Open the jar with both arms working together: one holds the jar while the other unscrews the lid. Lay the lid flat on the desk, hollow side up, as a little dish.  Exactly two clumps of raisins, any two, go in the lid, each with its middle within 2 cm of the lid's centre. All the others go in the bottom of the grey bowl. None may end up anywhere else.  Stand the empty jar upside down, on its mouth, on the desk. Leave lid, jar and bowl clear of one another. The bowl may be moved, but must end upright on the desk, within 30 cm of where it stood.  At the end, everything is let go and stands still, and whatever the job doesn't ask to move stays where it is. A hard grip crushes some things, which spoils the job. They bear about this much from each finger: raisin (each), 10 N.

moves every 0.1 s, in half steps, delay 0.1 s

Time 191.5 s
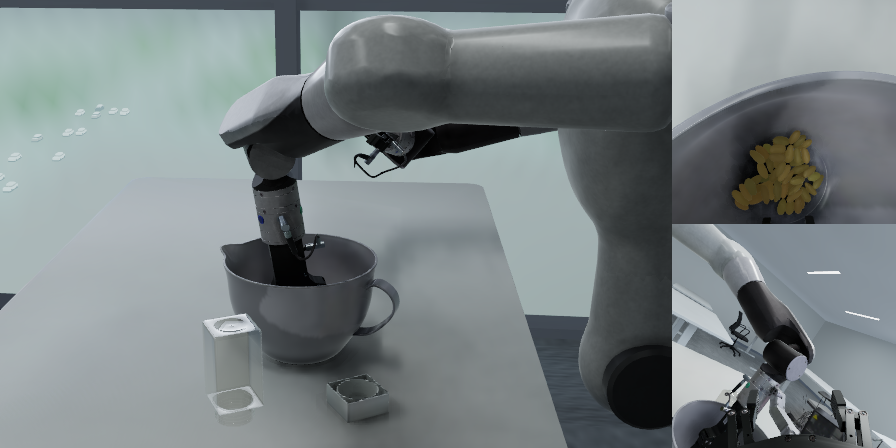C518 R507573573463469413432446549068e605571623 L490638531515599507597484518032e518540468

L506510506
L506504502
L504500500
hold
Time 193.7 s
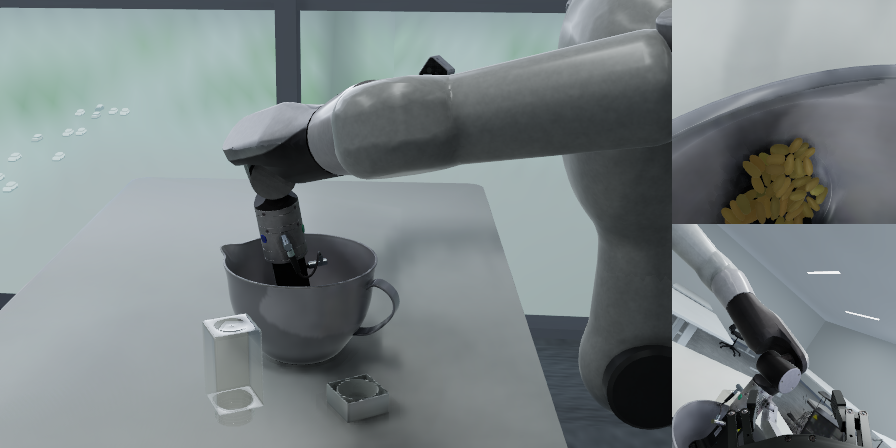C518 R507573573463469413432446549068e605571623 L491644532517598506597482519027e519551468

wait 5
L502502500500500500495
L502502500500500500495
hold
L502502500502502498508
hold
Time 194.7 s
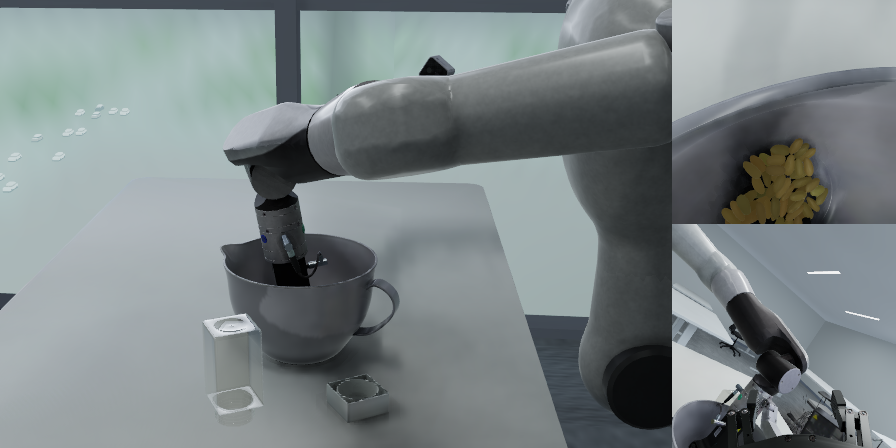C518 R507573573463469413432446549068e605571623 L492644532517598506597482519026e519551468

hold
hold
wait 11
L498494496
L498488496
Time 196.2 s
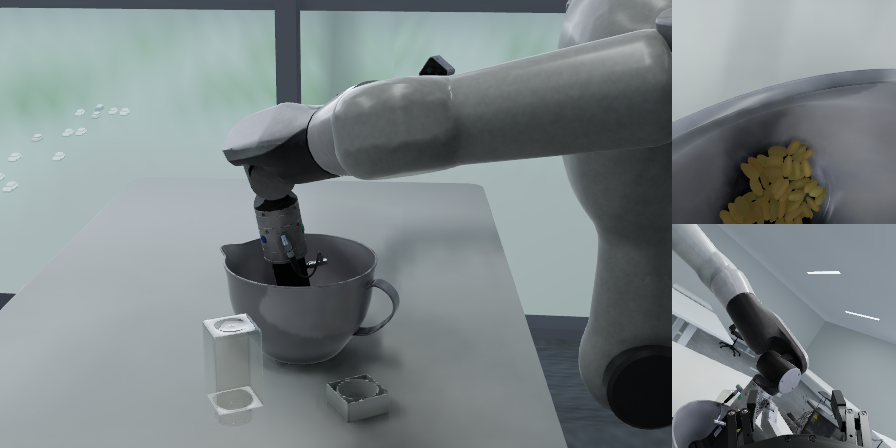C518 R507573573463469413432446549068e605571623 L492644532518598507597481518026e519550467

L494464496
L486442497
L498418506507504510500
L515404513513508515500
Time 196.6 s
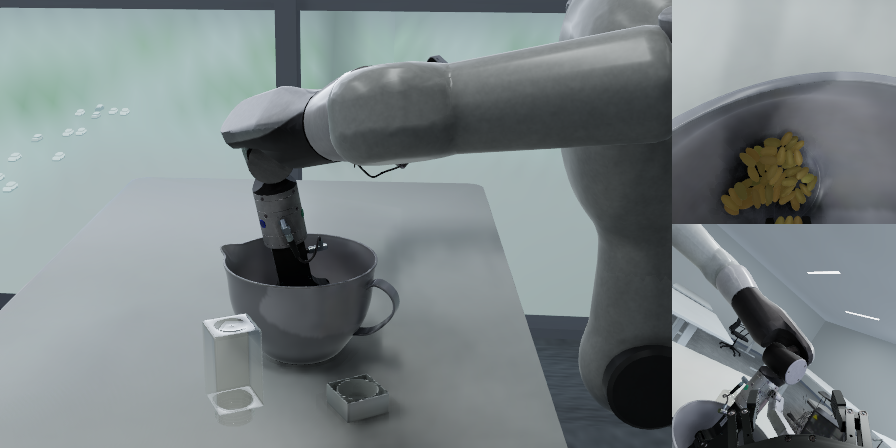C518 R507573573463469413432446549068e605571623 L492637532517598507597482517026e518546464

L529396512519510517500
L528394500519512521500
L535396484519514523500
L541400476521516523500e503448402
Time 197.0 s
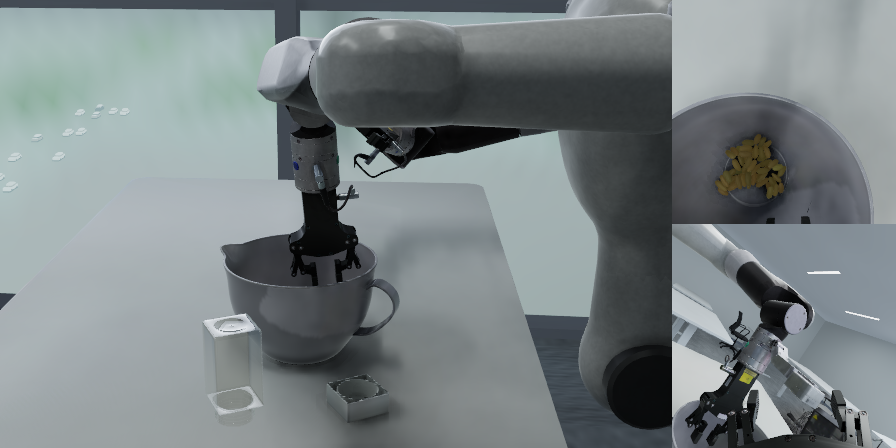C518 R507573573463469413432446549068e605571623 L500617534506598519599492508024e515535451

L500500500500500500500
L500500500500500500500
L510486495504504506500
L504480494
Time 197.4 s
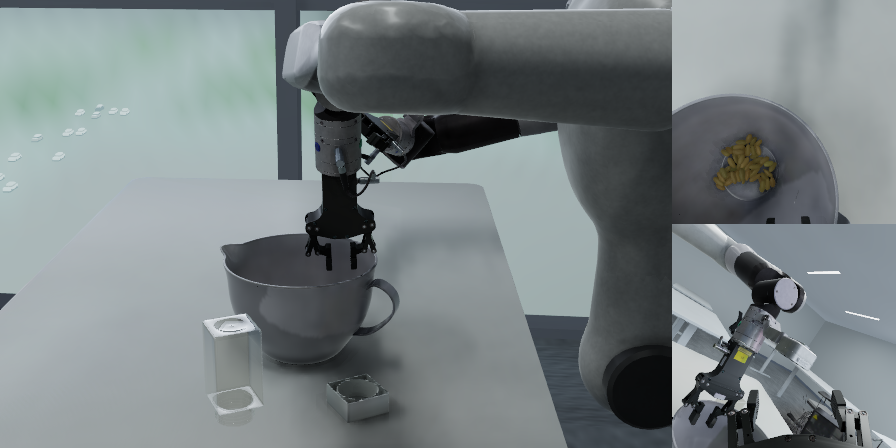C518 R507573573463469413432446549068e605571623 L504612533503597524600496503024e515531444

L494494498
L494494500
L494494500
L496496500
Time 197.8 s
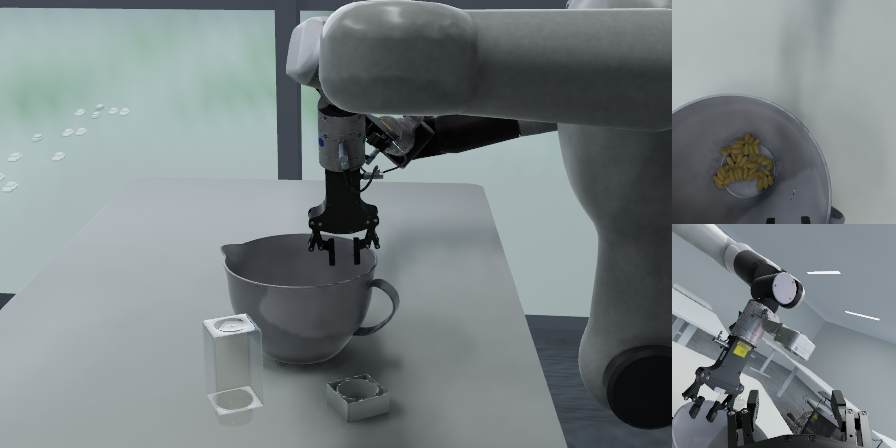C518 R507573573463469413432446549068e605571623 L504611532503597524600497503024e515530442

L496498500
hold
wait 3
L492506502500484500514
L486512505500468500500
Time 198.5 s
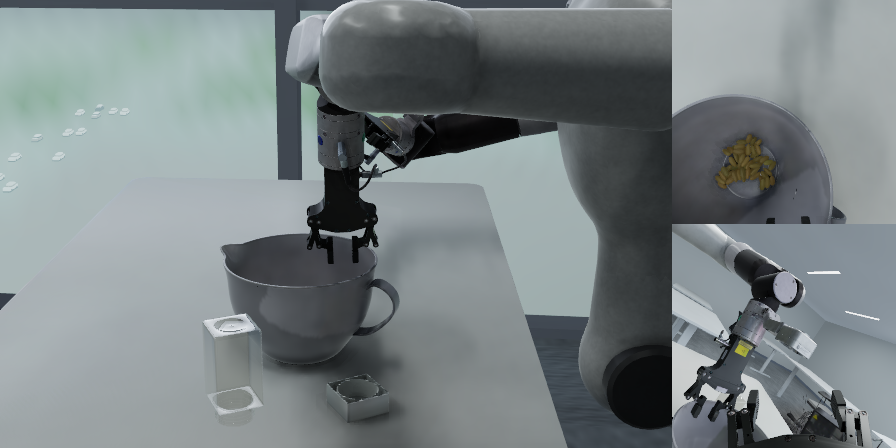C518 R507573573463469413432446549068e605571623 L503610533501597525600498506026e515530442

L490520505500464498496e498508508
L488520503500464498495e501486512
L484518501498464500495
L482516501498464500500
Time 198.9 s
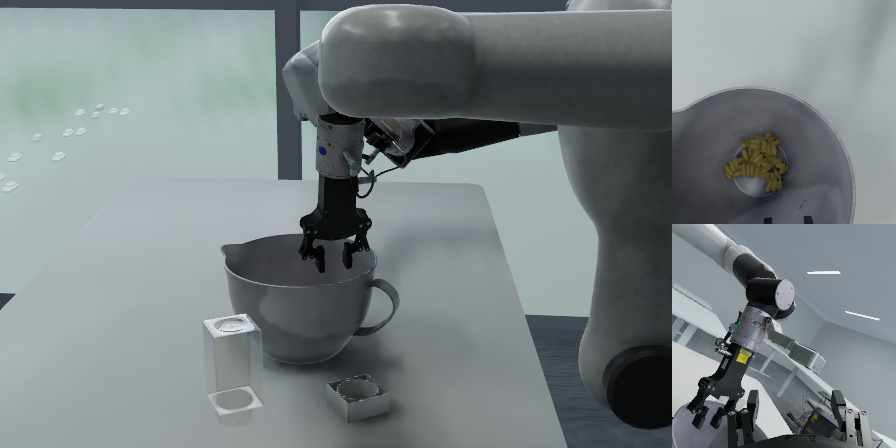C518 R507573573463469413432446549068e605571623 L500613533495597525595496532029e515531443

L484516503498464500500
L484518503498464500500e501484520
L484518503500464500500e501496518
L482516503500464500500
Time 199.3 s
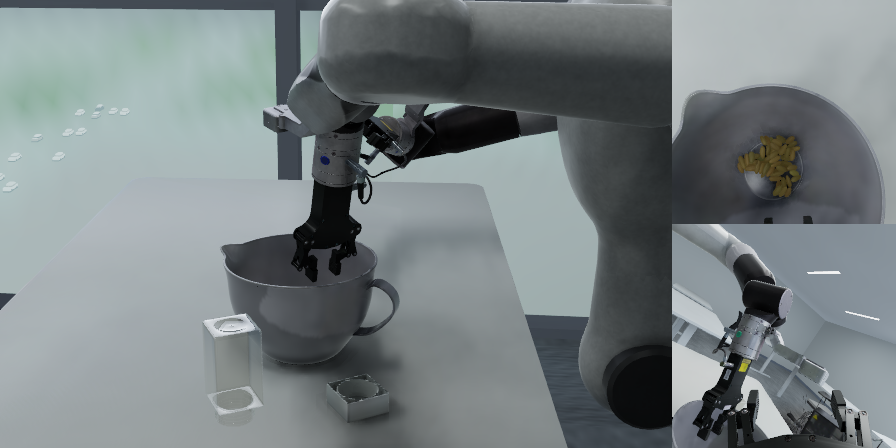C518 R507573573463469413432446549068e605571623 L497617534489597523582496558029e515530446

L486518503500464498500
L490522505498464500500e502602498
L496524508502464496500e508612502
L501524510504462492500
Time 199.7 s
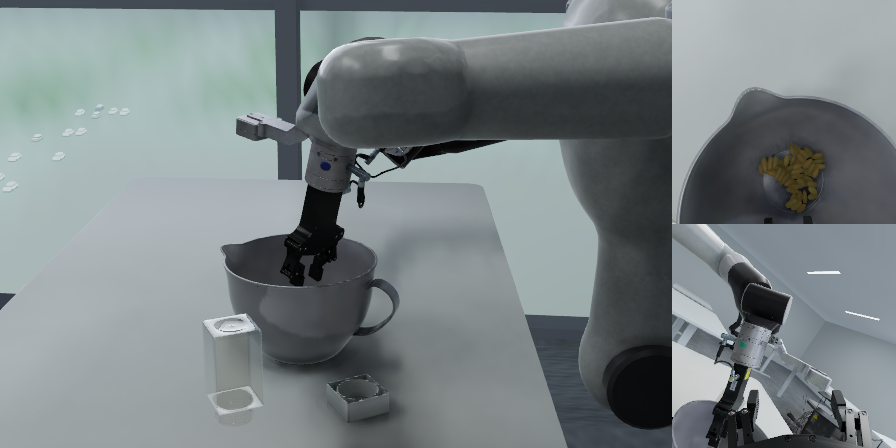C518 R507573573463469413432446549068e605571623 L492619534481597517563499578028e515540448

L494520508504462496500
L497522512504464496500
L492522506500464498500
L496522506500464498500
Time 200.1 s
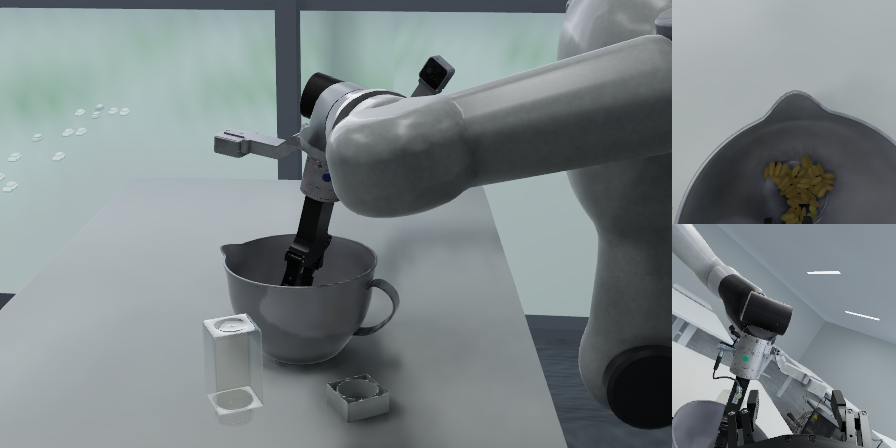C518 R507573573463469413432446549068e605571623 L489623535478597513538496592028e517552450

L498524506502464498500
L496524506502464496500
L496526506500464498500
L498526506500464498500e511526527
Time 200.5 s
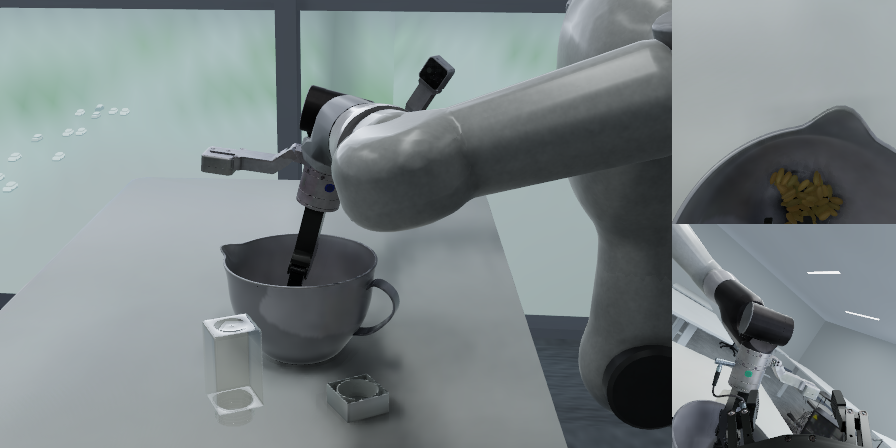C518 R507573573463469413432446549068e605571623 L487628536476597507511495599028e518556455

L500528506500464498500e511520527
L500528504502466498500
L502518504500482498500
L502516502500490498500
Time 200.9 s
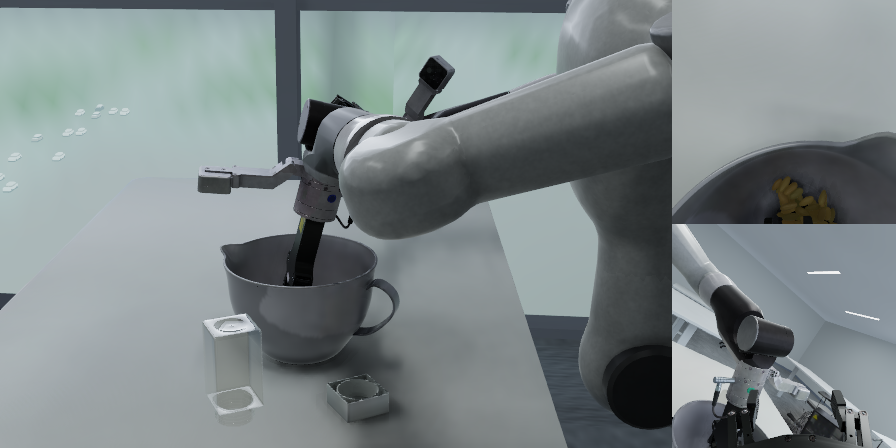C518 R507573573463469413432446549068e605571623 L486632537475597502486494599028e520559460

L502516502500492498500
L502518502500492498500
L502518502500492498500
L502518502500494500500
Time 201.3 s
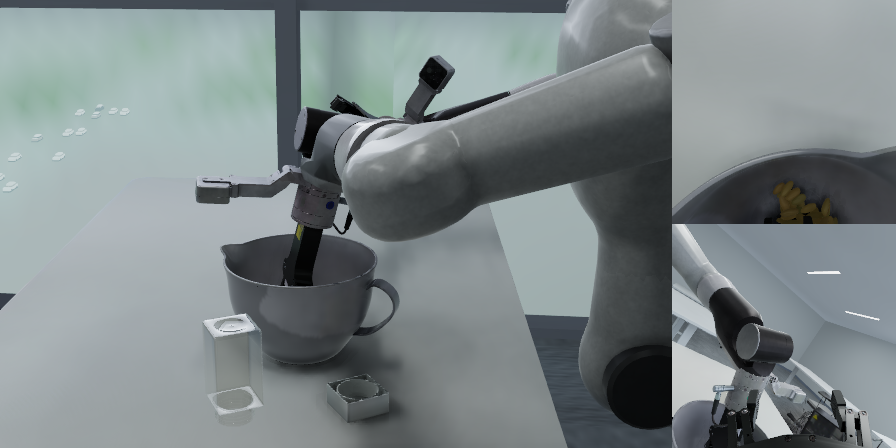C518 R507573573463469413432446549068e605571623 L485635537476597500480494598028e521560462

L502518502500494500500
L502514502
L504508502e508514508
L504504502e506512506
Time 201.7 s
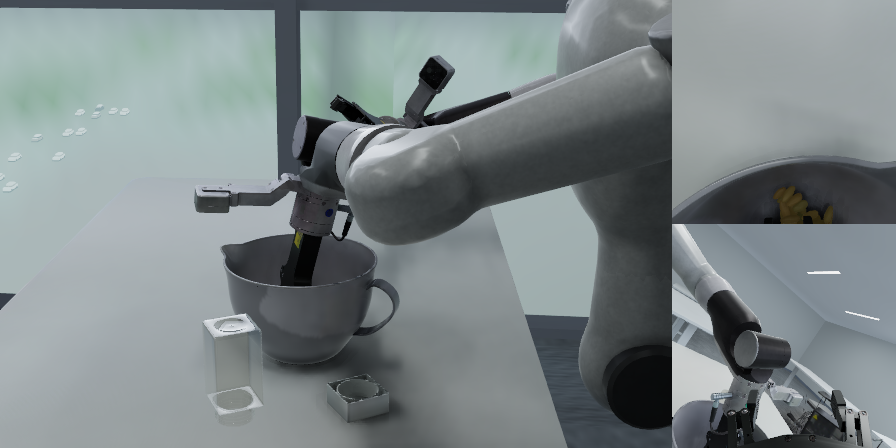C518 R507573573463469413432446549068e605571623 L484637537475597500476494597028e522561463

L508504504
L504502504
L504502502
L504500502
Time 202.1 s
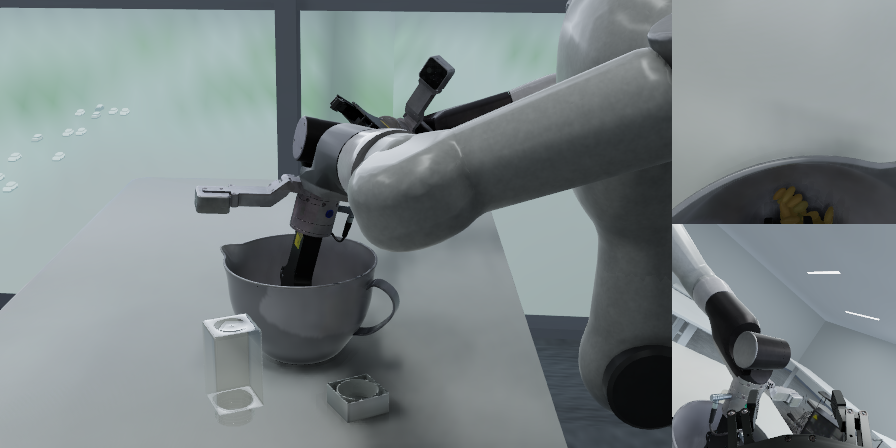C518 R507573573463469413432446549068e605571623 L485637537475597499476494597028e522563463

hold
L506510504
L508516506500498498500
L504516504
L500514502e514526505
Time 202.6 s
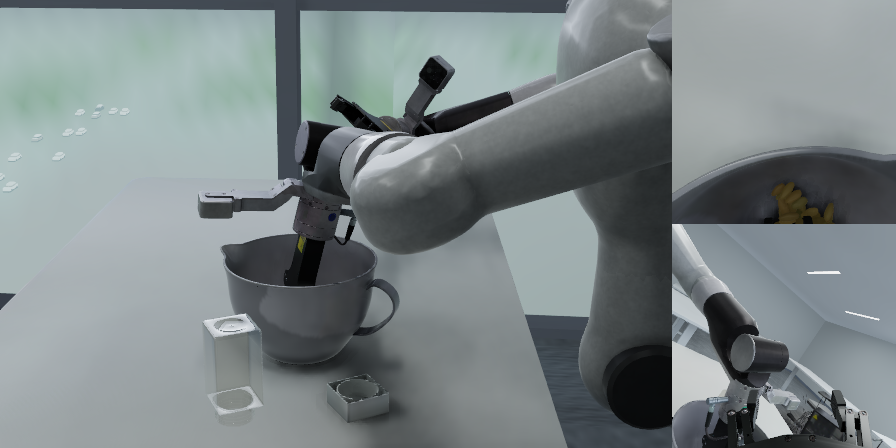C518 R507573573463469413432446549068e605571623 L486639538477597500476495597028e523564464

L500516502e516530503
L506516504
L500512500
L494512500
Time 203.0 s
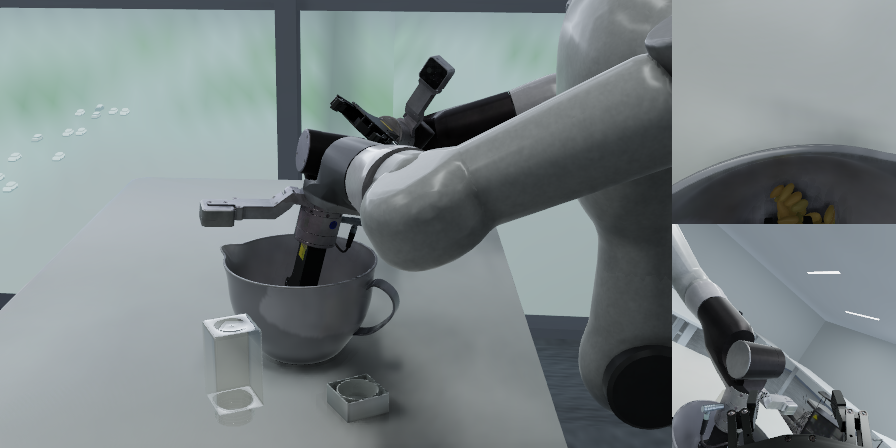C518 R507573573463469413432446549068e605571623 L486642538477597499475495597028e525567465

L496510498
L498508496500500500495e506512498
L500506496500500500495e506512496
L502506494500498500495
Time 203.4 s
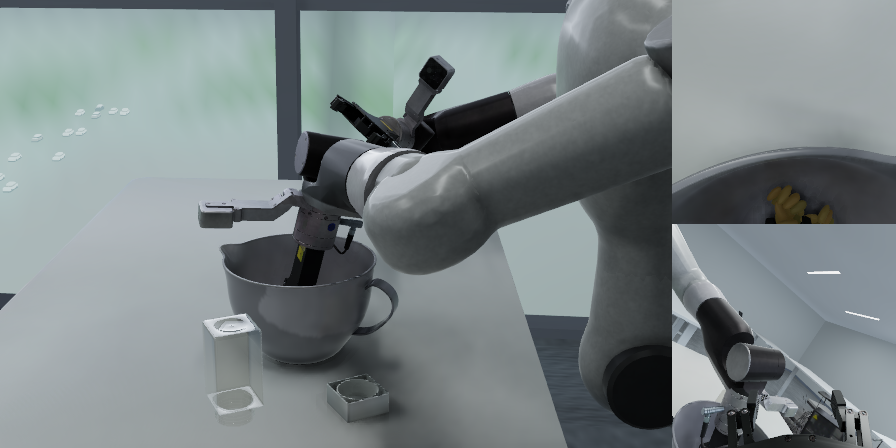C518 R507573573463469413432446549068e605571623 L486643539476597500476494597025e526568465

L500506492
L500504494
L500502496
L498502496
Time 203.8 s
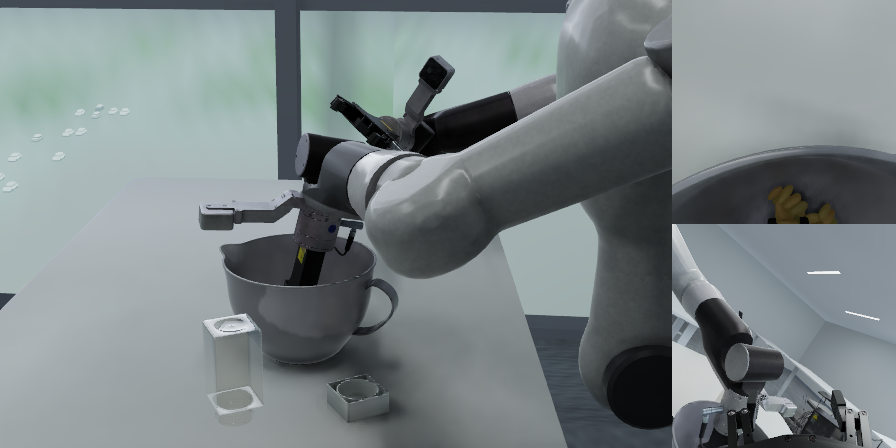C518 R507573573463469413432446549068e605571623 L486643538476597500476494597022e526569465

hold
hold
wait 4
L500500500500500500495
L500500500500500500495
